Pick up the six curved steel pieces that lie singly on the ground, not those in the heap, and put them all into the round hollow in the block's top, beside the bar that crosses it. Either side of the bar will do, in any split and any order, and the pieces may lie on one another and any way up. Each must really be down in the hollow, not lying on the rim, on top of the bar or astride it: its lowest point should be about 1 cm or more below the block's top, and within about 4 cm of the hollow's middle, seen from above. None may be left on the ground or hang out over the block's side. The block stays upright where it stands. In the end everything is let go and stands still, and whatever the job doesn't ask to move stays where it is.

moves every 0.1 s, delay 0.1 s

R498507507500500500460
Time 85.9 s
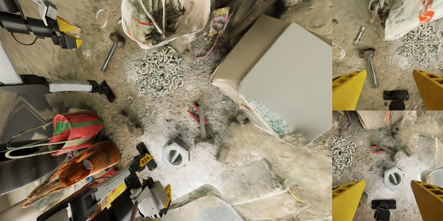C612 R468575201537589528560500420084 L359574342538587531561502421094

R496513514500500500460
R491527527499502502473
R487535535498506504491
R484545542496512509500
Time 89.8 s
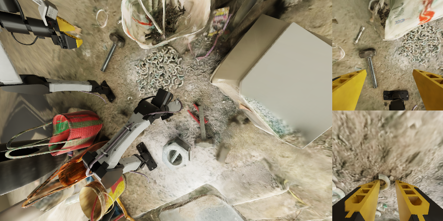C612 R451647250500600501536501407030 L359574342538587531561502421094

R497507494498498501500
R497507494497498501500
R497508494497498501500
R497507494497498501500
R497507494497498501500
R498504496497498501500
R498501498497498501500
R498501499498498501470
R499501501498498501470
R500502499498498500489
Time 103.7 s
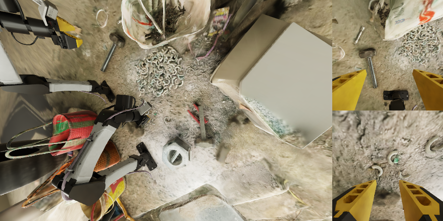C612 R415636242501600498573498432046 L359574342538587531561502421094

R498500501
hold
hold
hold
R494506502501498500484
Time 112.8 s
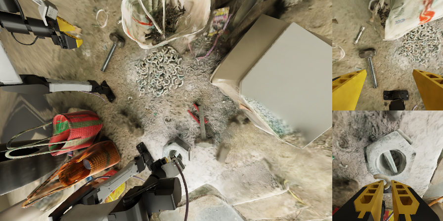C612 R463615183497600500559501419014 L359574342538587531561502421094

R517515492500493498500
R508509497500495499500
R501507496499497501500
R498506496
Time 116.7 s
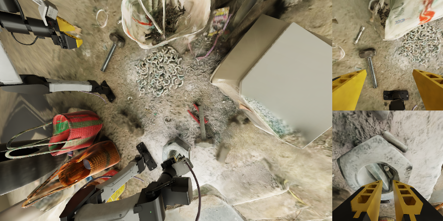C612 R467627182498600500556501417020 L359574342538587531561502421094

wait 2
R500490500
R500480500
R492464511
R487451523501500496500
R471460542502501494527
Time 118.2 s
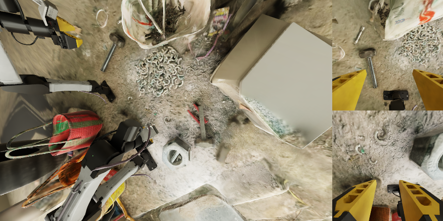C612 R426617220499600496560497420046 L359574342538587531561502421094

R443497562503513500500
R442496563504512500500
R441497562503511500500
R440497562503510501500
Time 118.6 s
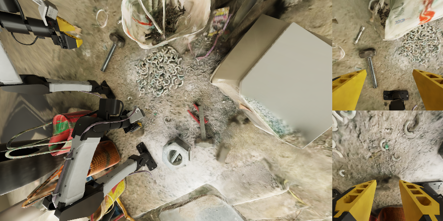C612 R405619243501600496554496416046 L359574342538587531561502421094

R440498562503509501500
R440499561503508501500
R439500559502507501500
R442509554503506502500
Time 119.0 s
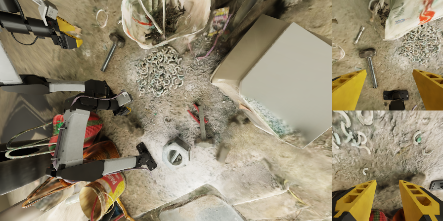C612 R388621261501600498551497414046 L359574342538587531561502421094

R445517550505506502500
R460528533503505502500
R472534521502504502500
R485529510500502501500
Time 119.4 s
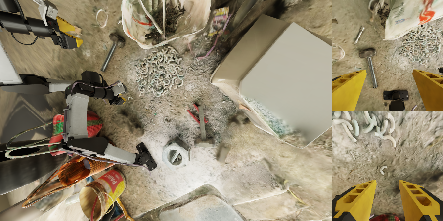C612 R374630274500600501547501412046 L359574342538587531561502421094

R491525502497501500500
R493517496496500500500
R493511496
R493505497
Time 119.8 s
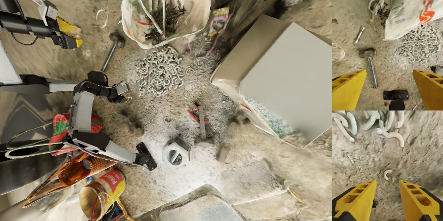C612 R374636275500600499545499411046 L359574342538587531561502421094

R493504498
R493504498
R492504498
R492504498
R493504498
R493504498
R493504498
R493504498
R493504498
R493504498
R493504498
R494503498
R495502498
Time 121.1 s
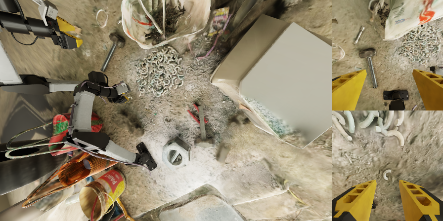C612 R373636275501600499545499411046 L359574342538587531561502421094

R495502499
R495502498
R495502498
R495502498
R495502498
R495502498
R495502498
R497502499
R499501499
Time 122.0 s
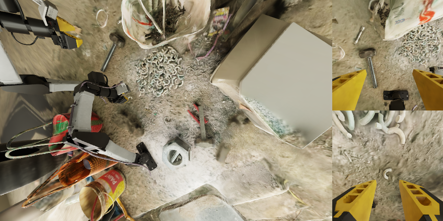C612 R372637275500600499546499411046 L359574342538587531561502421094

R499501500
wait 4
R493505500500497500495
R487511501501493500495
R483521501500489500492
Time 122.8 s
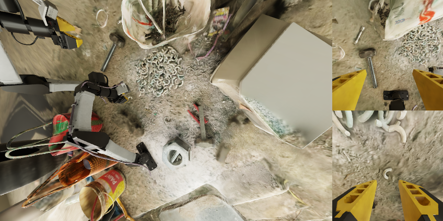C612 R369639275499600500548500412040 L359574342538587531561502421094

R483528498499485499492
R491529497498488499492
R497525496498492499495
R502517498499495499500
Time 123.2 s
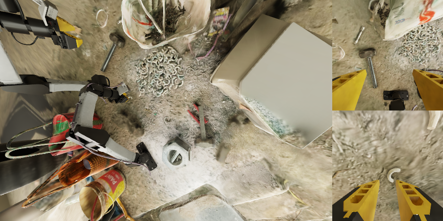C612 R365647275500600499556499417031 L359574342538587531561502421094

R503512498499497500500
R503510496
R504510494
R504506495
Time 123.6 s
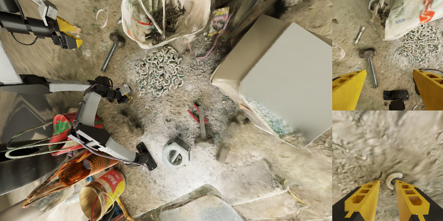C612 R365651275500600499557499418031 L359574342538587531561502421094

R504505495
R504505496
R504504496
R504504496
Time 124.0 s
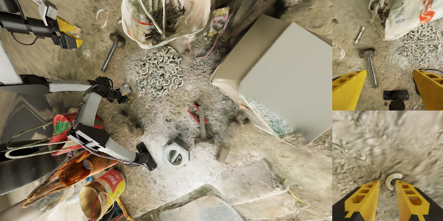C612 R365651275499600500557500418029 L359574342538587531561502421094

R504504496
R504505496
R504505496
R503504497
R502503498
R502502498499498499495
R502502499499498499495
R502502499499498499492
R502502499499498499492
R502502499499498499492
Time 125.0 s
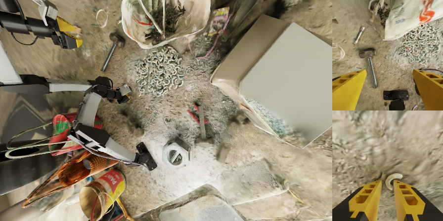C612 R365651275499600500557500418020 L359574342538587531561502421094

R502502499499498499492
R502502500499498499493
R502502500499498499494
R502502500499499499495
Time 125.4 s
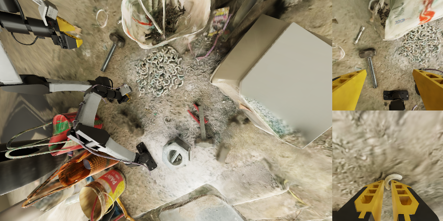C612 R365651275499600500557500418011 L359574342538587531561502421094

R502502500499499499495
R502502500499499499495
R502502500499499499495
R502502500499499499506
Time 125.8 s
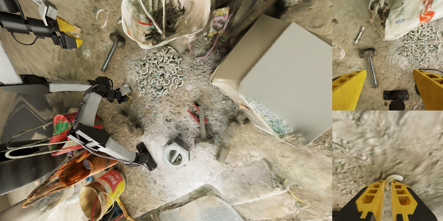C612 R365651275499600500558500418010 L359574342538587531561502421094

R502502500
R502502500
R502502500
R502502500
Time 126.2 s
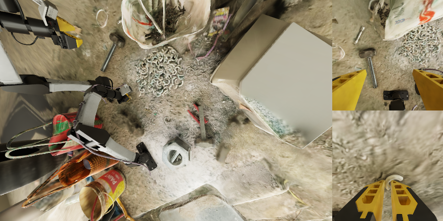C612 R365651275499600499558500419010 L359574342538587531561502421094

R502502500
R502502500
R502502500
R502502500
R501502500
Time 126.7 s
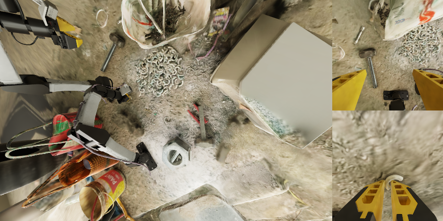C612 R365651275499600499559500419010 L359574342538587531561502421094

R501492499
R501482499
R502459500503498501500
R500436506508497503500
R509418500508493503500
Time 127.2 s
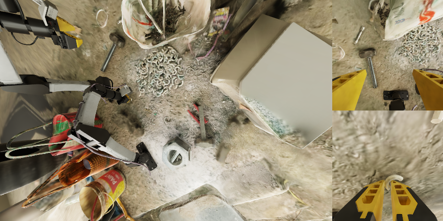C612 R367648271502600492560492420010 L359574342538587531561502421094

R518404492508491503500
R534415479510488504500
R547433470512487505500
R559456454508485503500
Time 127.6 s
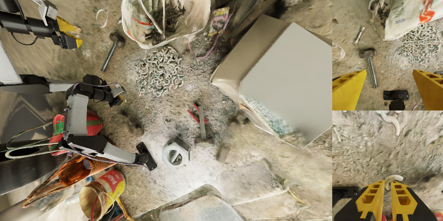C612 R376626263502600493568494427010 L359574342538587531561502421094

R561471448506482502500
R560478446505480502500
R559479447506478502500
R559480448507477502500
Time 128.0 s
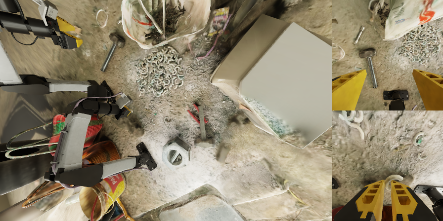C612 R397621244500600492578495437010 L359574342538587531561502421094

R558482447507476501500
R558484446507475501500
R558485445506475500500
R558486445506474500500
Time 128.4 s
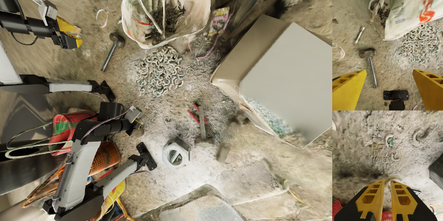C612 R420617224498600496588499452010 L359574342538587531561502421094

R556487443504473499500
R555489443504473499500
R555490443504472499500
R554492444504473498500
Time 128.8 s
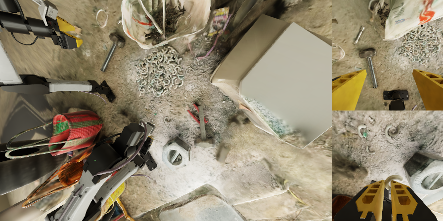C612 R442615205497600497594502466010 L359574342538587531561502421094

R552494445504473498500
R544505456503475498500
R539516469503478497500
R525522485503482497500
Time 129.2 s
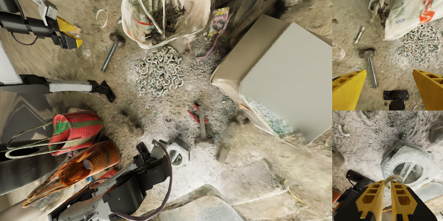C612 R456618191497600497598502480010 L359574342538587531561502421094

R510526492502487498500
R501521498502492499500
R500515499502496499500
R500507500502499498500
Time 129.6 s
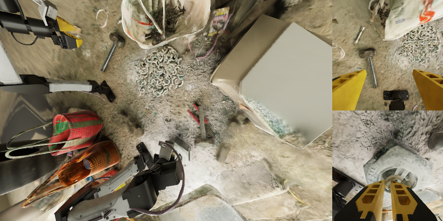C612 R459626190497600497600503491010 L359574342538587531561502421094

R499501500502500498500
R499500500502500498500
R499500500502500498500
R499500500502501498514
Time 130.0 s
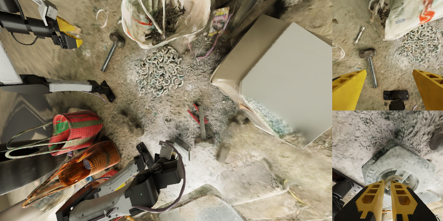C612 R459626190497600497600503492010 L359574342538587531561502421094

R499500500502501498510
R499500500502501498500
R499499500503501497500
R499499500502501497500
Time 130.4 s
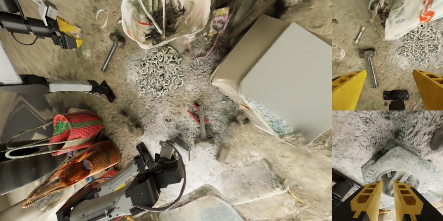C612 R459627190497600497600503492020 L359574342538587531561502421094

R499498500502501498500
R499497500502501498500
R499497500503501497500
R499497500503501497500
R499497500503501497500
R499496500503501497500
R499496500503501497500
R499496500503501497500
R499496500503501497500
R499496500503501497500
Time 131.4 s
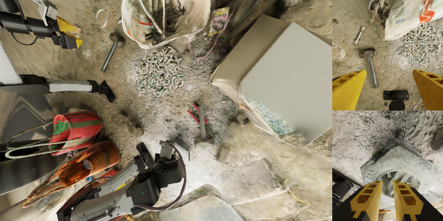C612 R459627189497600497600503492020 L359574342538587531561502421094

R499496501502501497500
R500497502
R500498502
R499499502
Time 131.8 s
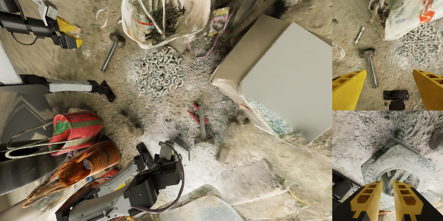C612 R459627189499600498600501492020 L359574342538587531561502421094

R499499502
R499499502
R499499502
R500499502
R500499502
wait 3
R499491501
R499482501
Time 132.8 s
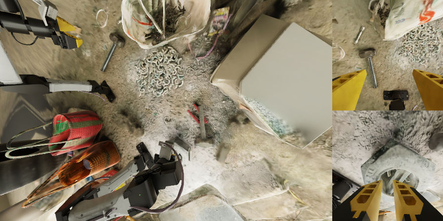C612 R459626189499600498600501492020 L359574342538587531561502421094

R496468511501504499500
R495455522502507498500
R485464543502515496526
R476479557502523496526
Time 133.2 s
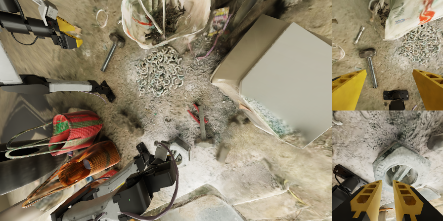C612 R455617195499600498599501490033 L359574342538587531561502421094

R467493563502532498513
R466499563501540499500
R466503565501545500500
R467506566500547500500
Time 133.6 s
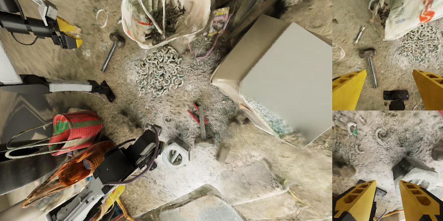C612 R442617215499600498594500467046 L359574342538587531561502421094

R467507567501547500500
R467509567501547499500
R470518560501542499500
R473526553501537499500
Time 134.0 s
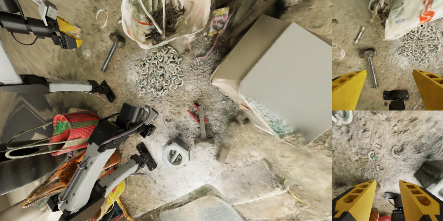C612 R430622236499600498575499434046 L359574342538587531561502421094

R483533534500529500500
R490535522500522500500
R496530509499514500500
R496529499496508500500
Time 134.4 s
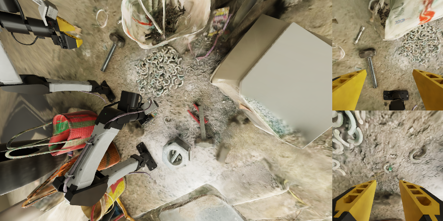C612 R425632246499600502558502418046 L359574342538587531561502421094

R497520498496504500500
R498512498496502500500
R499508499497501499500
R499507500
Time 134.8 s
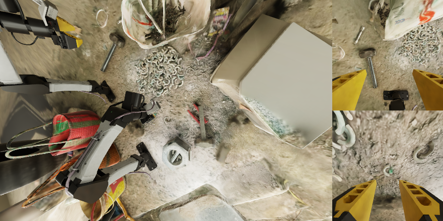C612 R425635246499600501555501416046 L359574342538587531561502421094

R500507500
R500507499
R500507499
R500506499
R500507499
R500506499
R500507499
R500507499
R500507499
R500507499
R500507499
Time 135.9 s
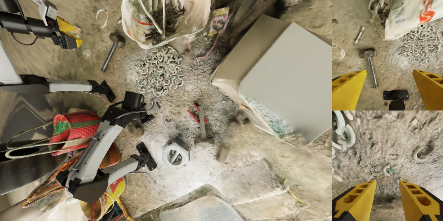C612 R425635246499600501555501416046 L359574342538587531561502421094

R501505499
R501503499
R502501500
R502501500
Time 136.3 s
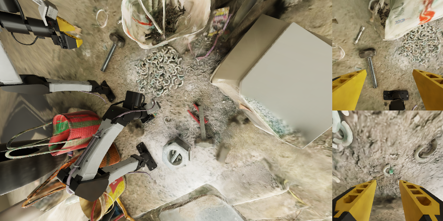C612 R424636246499600499555500416046 L359574342538587531561502421094

R502501500
R502500500
R502500500
R502500500
R502500500
R502500500
R498507502500500499495
R493513504500500500495
R490522504499500500492
R490528502498500500492
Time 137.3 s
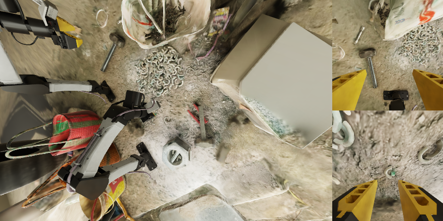C612 R422641248499600500556500417037 L359574342538587531561502421094

R494526500498501500492
R498521497498501500495
R501514497
R501511497
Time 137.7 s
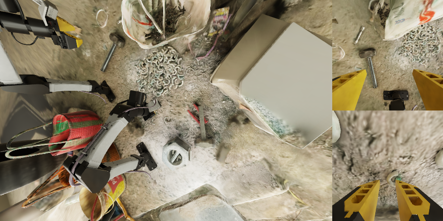C612 R421648248499600499555499417031 L359574342538587531561502421094

R500510496
R500509493
R500508493
R500508493
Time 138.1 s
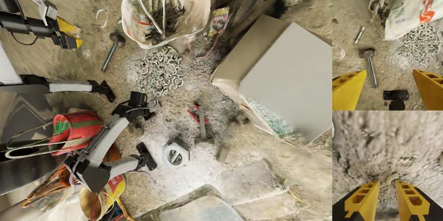C612 R421648248500600500555500417031 L359574342538587531561502421094

R500508493
R500508493
R500508493
R500508493
R500508493
R500508493
R500506495
R501504496
R501504496498500501495
R501504496498500501495
R501504497499500501492
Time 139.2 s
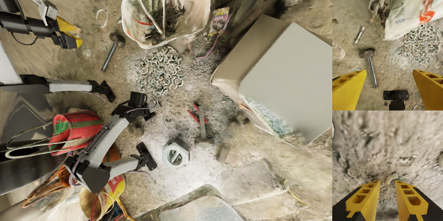C612 R421649248500600500555500417026 L359574342538587531561502421094

R500503497499500501492
R501503497499500501492
R501503496498500501492
R501503496498500501493
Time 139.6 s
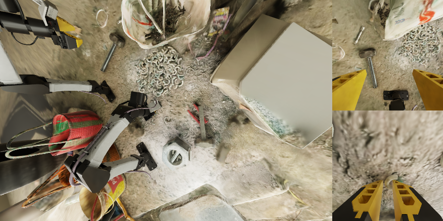C612 R421649248500600500555500417014 L359574342538587531561502421094

R501503497499500501494
R501503497499500500495
R501503496498500500495
R501503496498500501495
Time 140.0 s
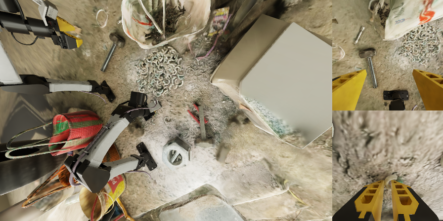C612 R421649248500600500555500417012 L359574342538587531561502421094

R501503496499500501506
R501503496
R501503496
R501503496
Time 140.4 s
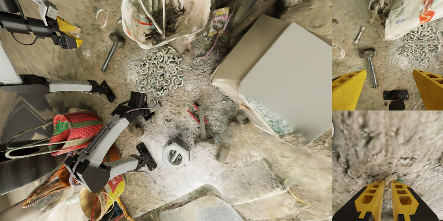C612 R421649248500600500555500417012 L359574342538587531561502421094

R501503496
R500503496
R500503496
R500503496
R500503496
R499493496
R499482496
R501459498499498500500
R503436504503496500500
R513420501509492499500
R521417488511488499500
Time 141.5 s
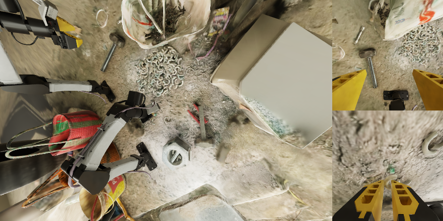C612 R421636243498600491557494418013 L359574342538587531561502421094

R532435465509485499500
R538453452509482499500
R540469440506479499500
R538480430502477500500
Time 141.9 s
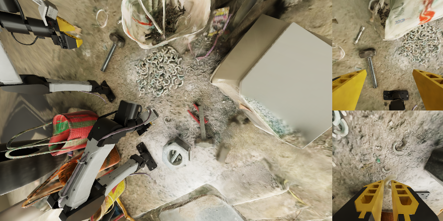C612 R433619227499600498564499424013 L359574342538587531561502421094

R537484429502475500500
R536485429502473500500
R535487431502472499500
R534490433502472499500
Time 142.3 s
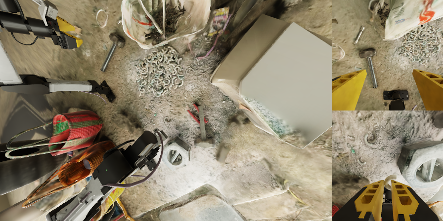C612 R447615203499600499574500433013 L359574342538587531561502421094

R529505445502475499500
R524518457501477499500
R514524477501481500500
R508524490501485500500
